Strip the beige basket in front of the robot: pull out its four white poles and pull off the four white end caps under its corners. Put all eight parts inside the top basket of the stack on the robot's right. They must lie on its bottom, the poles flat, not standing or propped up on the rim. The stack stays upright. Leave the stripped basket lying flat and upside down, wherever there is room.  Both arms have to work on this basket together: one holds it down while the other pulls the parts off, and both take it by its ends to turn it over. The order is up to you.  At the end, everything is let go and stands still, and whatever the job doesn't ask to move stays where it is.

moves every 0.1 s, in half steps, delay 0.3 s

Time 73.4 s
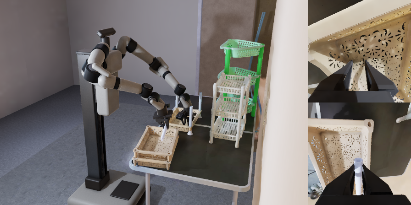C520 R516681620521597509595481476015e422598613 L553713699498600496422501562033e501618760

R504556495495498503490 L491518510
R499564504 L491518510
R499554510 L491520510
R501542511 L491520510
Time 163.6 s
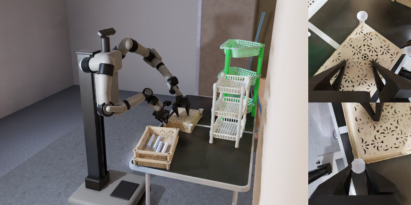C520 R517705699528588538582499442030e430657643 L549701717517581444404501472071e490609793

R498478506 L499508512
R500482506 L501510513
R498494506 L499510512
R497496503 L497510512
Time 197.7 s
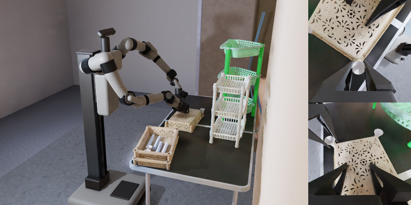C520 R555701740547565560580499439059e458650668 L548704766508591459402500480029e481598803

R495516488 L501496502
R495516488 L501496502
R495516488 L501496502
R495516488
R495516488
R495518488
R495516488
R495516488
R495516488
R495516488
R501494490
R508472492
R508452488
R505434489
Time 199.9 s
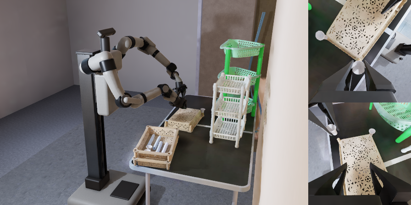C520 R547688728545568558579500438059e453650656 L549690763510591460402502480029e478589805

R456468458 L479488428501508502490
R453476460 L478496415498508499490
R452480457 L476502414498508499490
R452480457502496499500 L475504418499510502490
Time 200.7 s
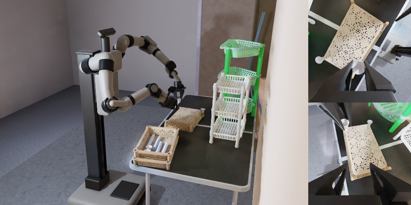C520 R530682707545569557579499438059e436649636 L543683739506592462401502488029e481588801

R450478465505494497500 L474502416499510502490
R450478463505496497500e447454452 L474500416500508500490
R450478465505496497500e450444450 L474500414498508499490
R454476458 L474500414498510501490
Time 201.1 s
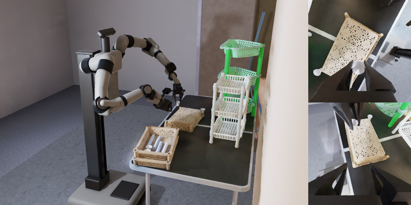C520 R520681697545569557579499439059e425644627 L540683725505593463400502492029e486591796

R458474457502496494500 L476500416499508502490
R452482464 L478500417499508502490
R450482465e458406463 L482498416500508500490e528536458
R447482466e464390467 L483500420500506500490e527536456
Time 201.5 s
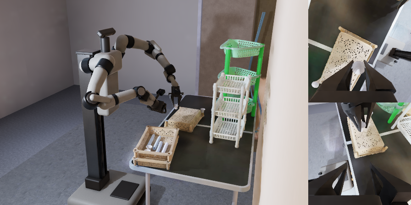C520 R510680686545568558580499440059e414634618 L535684711503593464400501496029e492595790

R452478455 L477504419500508500490
R459476453 L472508422499508502490
R457476461 L476506423499508502490
R452484464 L476506423499508502490
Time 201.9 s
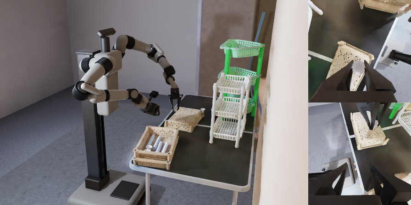C520 R500680677543568560580501441059e405618612 L533683696503593464400503500029e497600781

R455482462 L477504421499506502490
R454482464502496499500 L479500419499506502490
R452484464 L477502419499508502490
R453484462 L477502419500508500490
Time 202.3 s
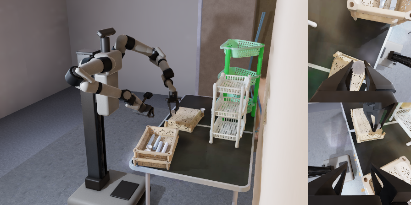C520 R491678666544568559581499441059e399598611 L529684683500594465400502505029e501605771

R455484460e478446525 L475500418499508502490
R457482461e474458526 L475498418499508502490
R489476480500496492500 L475500420499508502490
R518470503501494488500 L475500420499508502490
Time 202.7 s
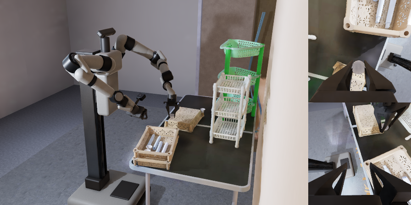C520 R480677656543568559581501441059e397583614 L526684669499594467400502509029e503608759

R514482518504496495500 L473498418499508502490
R510486522505496495500 L475498420501506502490
R510486522505496495500 L473496418499508502490
R510486522505496495500 L473494418499508502490
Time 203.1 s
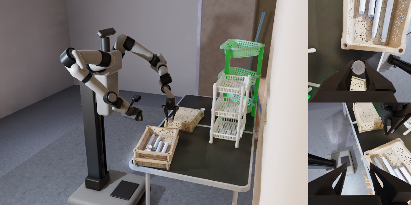C520 R475676650543569558581500441059e394578617 L522685655498595468401502513029e502610746

R508488515 L473496418499508502490
R506490510 L472494415498508501490
R505494505 L472496415498510501490
R503498503 L471498419498510501490
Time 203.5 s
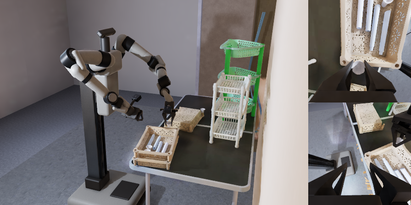C520 R476676651543568560581500442059e394579617 L519686642496595470401501516029e499611731

L474514437498506501490e465508438
Re490504506 L477530450498506501490
Re490504506 L478554473499504504490
R504498495 L484562489
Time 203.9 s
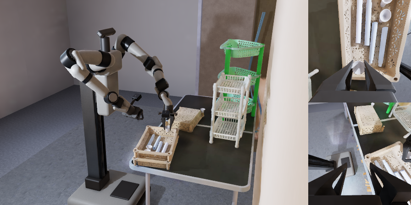C520 R476675652543567561582500442059e394579617 L517686628496596471402502519029e493610717

R504498493 L488552492
R494506498 L488540492
R493506502 L485528487
R497504503 L487524488
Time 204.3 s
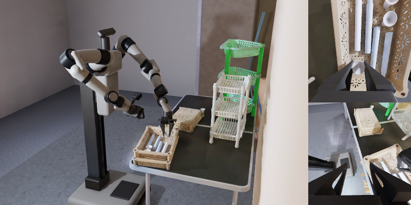C520 R478674652544566561582498443059e393580617 L516695625496595471402502520029e489613711

R501500498 L490516491497502503517
L492506492497502503517
L491504495499502502515
L491500493
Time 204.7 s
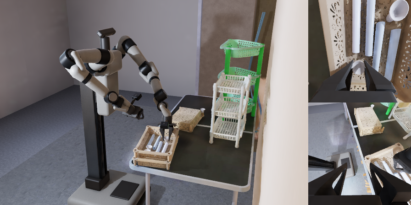C520 R477674653544566561582499442059e393580617 L516701624496596471402502521029e487615709

L490500493
L490500493e501508502
L493500496
L493486496
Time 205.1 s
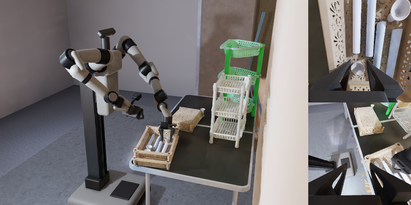C520 R477675653544566561582499442059e393580617 L516701624496596471402502521043e487616709

L498474501
L499456510
L498446516
L500446521
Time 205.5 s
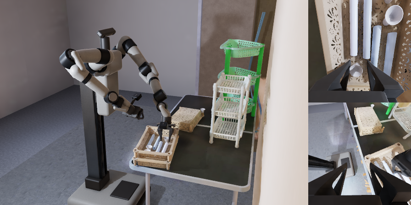C520 R477675653544566561582499442059e393580617 L514700623494595470402500522043e487616710

L506454523
L503464519
L505478512
L504482509
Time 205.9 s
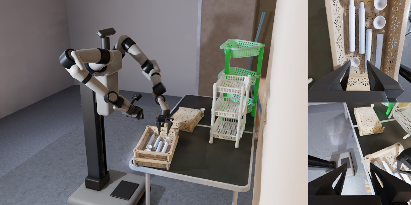C520 R477675653544566561582499442059e393580617 L511690625493595469402500522043e491614715

L504480509
L504478509
L504482507
L503486505
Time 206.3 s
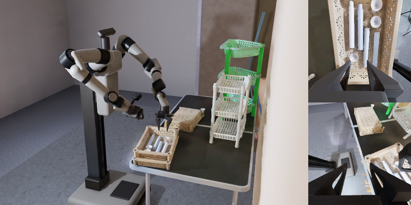C520 R477675653544566561582499442059e393580617 L511686627493595470402500522043e494612718

L505486505
L503484505
L505484505
L505486504
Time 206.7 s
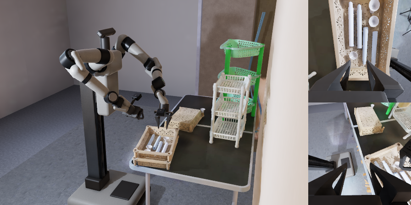C520 R477675653544566561582499442059e393580617 L510683628493595470402500522043e495611720

L506490502
L506492502
L506494502
L506494500
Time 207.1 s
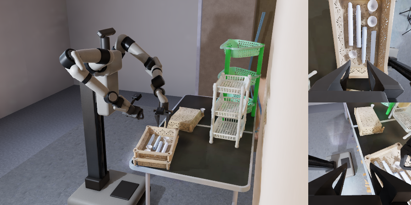C520 R477675653544566561582499442059e393580617 L510682629493595471403500522043e495611720

L506494500
L506494500
L504496499
L504498501
hold
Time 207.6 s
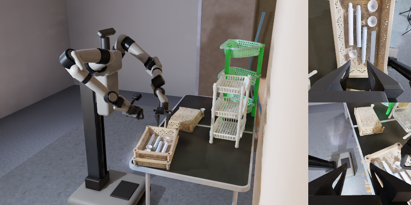C520 R477675653544566561582499442059e393580617 L510681629493595470402500522043e495611721

hold
hold
hold
hold
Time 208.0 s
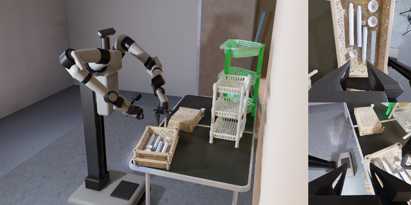C520 R477675653544566561582499442059e393580617 L510681630494595470402501522043e496610721

L514502523501502498500
L530504548501504496500
L544510566504504495500
L542516572505506497500
L535512566504508499500
L534508564503508497500
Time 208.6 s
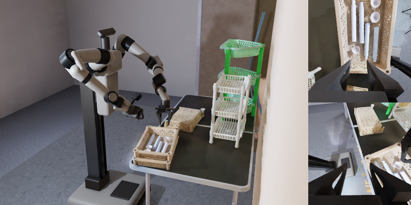C520 R477675653544566561582499442059e393580617 L515680635497595470403504523043e498610726

L536508564504506495500
L535510566505506497500
L537510567505508497500
L538508565503508497500
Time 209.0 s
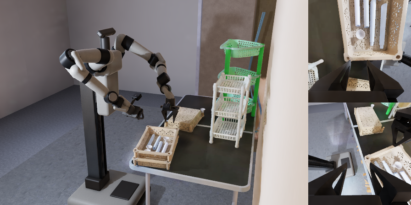C520 R477675653544566561582499442059e393580617 L522682647498596473404506527043e501607736

R522506519 L536508564503508497500
R544510537500502500500 L535508566505506497500
R558508552 L535510566505506495500
R561504557 L536508564504508495500
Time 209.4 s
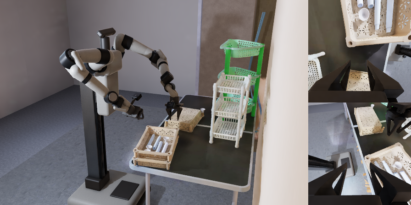C520 R477675653543567561582500442059e393581617 L530683660500597475405508531043e503603746

R559508554 L533510566503508497505
R561508555501502498500e550546491 L535510568505506497505
R559508556e555542495 L535510566505506497500
R565502550 L534510564505508497500e495496540
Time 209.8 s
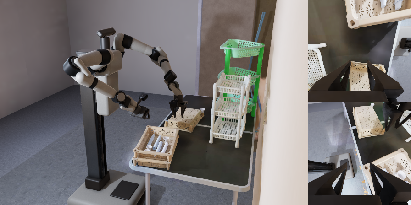C520 R486678661543568560582500442059e399590614 L537684672503597477407511536044e503600754

R574494546500502494500 L535510566505508497500e494498542
R561508550 L534512570504506499500
R559510550502504499500 L531512565502506499500
R560506552 L533512567503506497500
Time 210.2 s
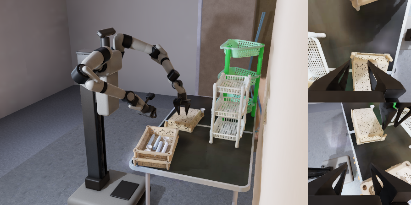C520 R497680671543567560581500442059e408599612 L545685684506598480410513541048e502598761

R556510551 L538514573505504497500
R556512551 L537516575507504498500
R558510552502504499500 L536514572505506497500
R558510554 L532516569504506499500
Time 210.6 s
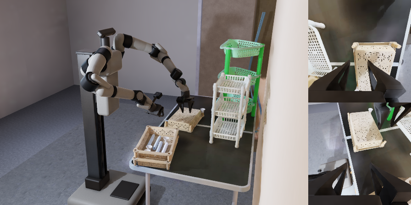C520 R508682681544567560581499441059e419610613 L553685695508598480412516545048e501596768

R555510555 L533518574506506500500
R556510553 L533518574507506498500
R558508552500504500500 L532516571505506497500
R559510550 L533514567504504499500
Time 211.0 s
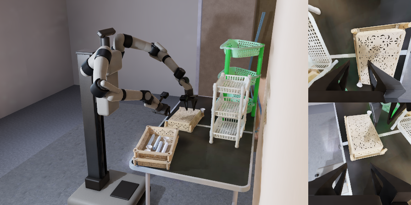C520 R519685690545567559580499440059e430619618 L560687708510598483415518549048e499595773

R558510552 L536512571504504499505
R556510551 L534512570505506497505
R556510551502504499500 L532514569505506497500
R556508553 L532516569502504499500
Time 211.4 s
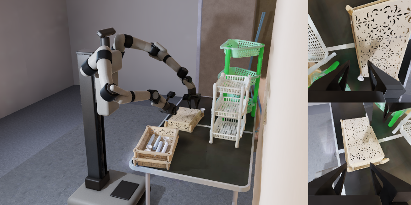C520 R530688700545567559580500439059e440627625 L568688720513598485417519553048e498596776

R555510555 L533516567502504499500
R556510553 L534516570505504497500
R554508553 L533516567505506497500
R553508555 L531514565503506497500
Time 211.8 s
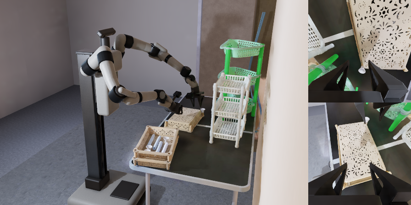C520 R541690709546567558579499438059e450632635 L576689733515598487420520557052e498597777

R551510554 L529516558502506499500e507528496
R546510550 L527518553502506499500
R529504537 L511520536
R520510526 L494520515
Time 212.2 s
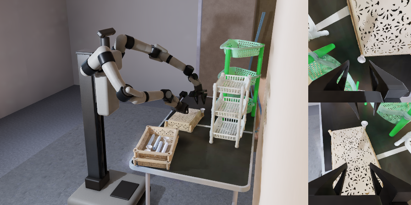C520 R552693717547568557578499438059e459634646 L584690747519597489423522560052e499600777

R518520518 L491514495
R510518509 L494506492
R504514509 L495504495
R503516505 L495506496
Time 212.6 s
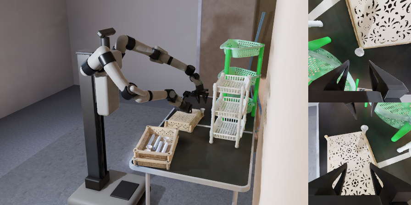C520 R558697723547567557578498438059e464635655 L587692753520598490424522562052e500603776

R501514502 L495506496
R500516500 L497504497
R502512501 L498504499
R502510501 L498504501
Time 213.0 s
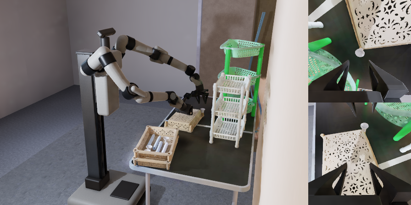C520 R559699725547567558578499438059e464636657 L587692753520598490425522562052e500603776

R502510499
R503514497
R502516494
R500520494
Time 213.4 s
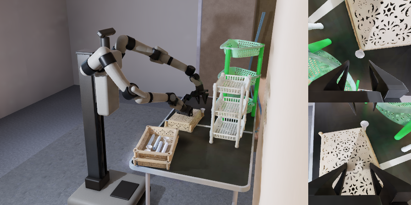C520 R559701725547567558579499438059e464636658 L587692752519598489425522562052e500604775

R498522491
R496520491
R494520490
R494520490
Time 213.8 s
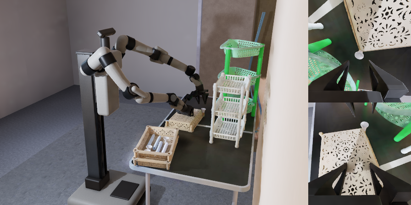C520 R561701725547565559579498439059e465636660 L587692752519598489425522562052e500604775

R494520490
R493520490
R493518490
R493518490
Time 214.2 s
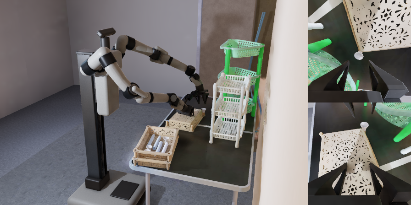C520 R561701725547565559579498439059e465636660 L587692752519598489425522562052e500604775

R493518490
R493518490
R493518490
R493518490
R493518490
R493518490
R493518490 L510524503
R493518490 L517546505
R493518490 L506544500
R493518490 L496544486
R493518490 L504534487
R493518490 L502526492
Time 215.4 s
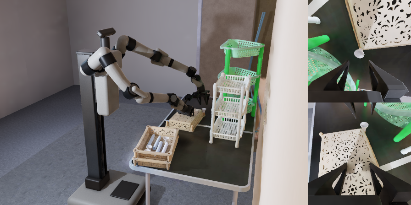C520 R561701725548565559579499438059e465637660 L590696755520597490424522561052e502608771

R493518490 L495530495
R493518490 L497530497
R493518490 L497528495
R493518490 L495518488499504502460
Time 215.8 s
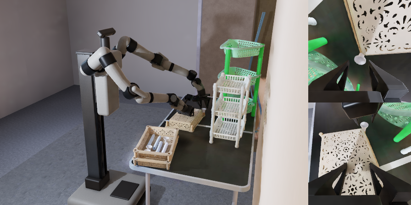C520 R561701725548565559579499438059e465637660 L591701753520597489425523562052e503613768

R493518490 L497508487499504502460
R493518490 L500498494500502500462
R493518490 L497502497500502500472
R493518490 L499498496500502500472
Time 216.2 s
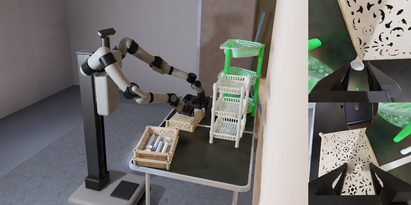C520 R561701726548565559579499438059e465637660 L591705753519598489424522562034e502619767

R493518490 L499498496500502500472
R493518490 L497492495
R493518490 L499484496
R493518490 L501480496
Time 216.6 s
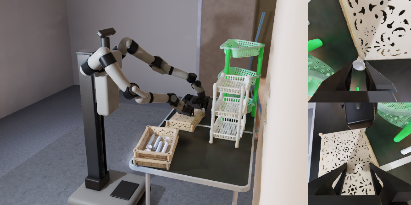C520 R561701726548565559579499438059e465637660 L591705753520597489425522562030e502618768

R495518488 L504474495
R496518486497504503500 L506476493
R496518484495506503500 L509480490
R495520482495506503500 L510484488
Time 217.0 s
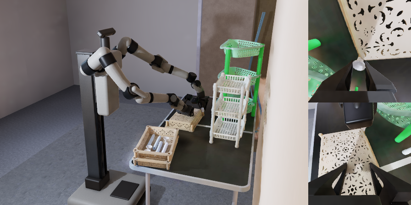C520 R561701726547565560579500439060e465637660 L589705754518598491424520562030e503616768

R495520482495504503500 L510484488
R494520484 L507486490
R494520484 L507486490
R494520484 L507486490
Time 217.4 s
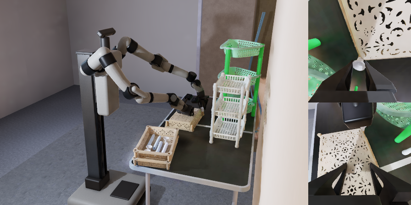C520 R561700726547565560579499439060e465637660 L589704754518598491424520562030e503615768

R494520484 L507486491
R494518486 L505492497
R493518488 L498508506
R493518488 L495514511
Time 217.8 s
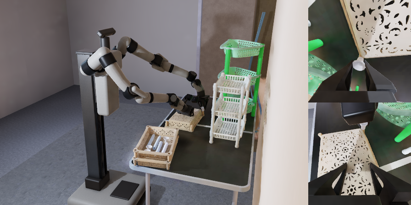C520 R561701726547565560579499439060e465637660 L590702753519598490425521563030e503615768

R493516488 L493514509
R493516488 L496506505
R493516488 L499502504
R493516488
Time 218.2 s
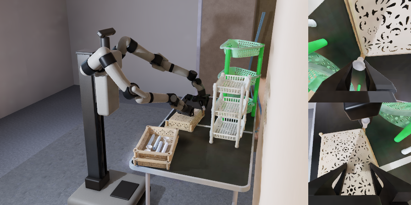C520 R561701726547565560579499438060e465637660 L591701752520597489426522563030e503614767

R495516488
R493516490
R493516488
R501494490 L499474498
R508470492 L497446497
R506452487 L499430489499494498490
R505432491 L504420485499492496490
R494422490504498495500 L493432467499494498490
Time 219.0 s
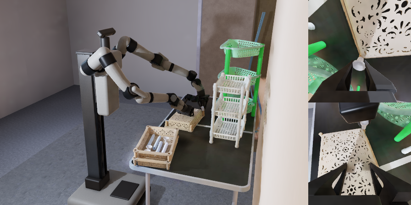C520 R561701725547566559578500438060e465636659 L588701751517598489426520564030e503611768

R487420488504498493500 L481444455499494498490
R474434476504498495500 L474456451498494499490
R466444465 L472462453500492500490
R460448464 L471474454500492500490
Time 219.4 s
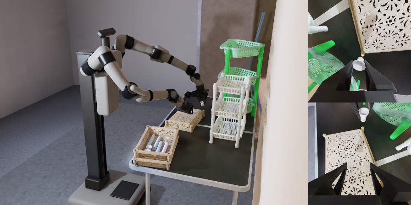C520 R558694721546568557578501437060e463634653 L586689746518598490423521560030e501600772

R460446466502498494500 L468486445500494500490
R458452465502496494500 L467494441498494499490
R457460461 L465496438498494499490
R455468460 L467494434498494499490
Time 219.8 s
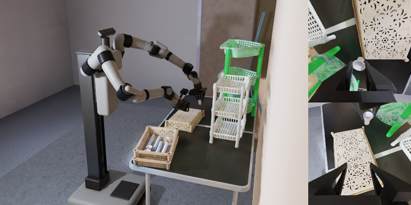C520 R550687713545568558578501437060e457632641 L580684736518598490420521556030e498593775

R453470462 L467496434498494499490
R452470464504498495500 L464496429498496499490e505504491
R454472464504498495500 L462498429498496501490e505506489
R454474464504496495500e447480460 L463498433498494501490
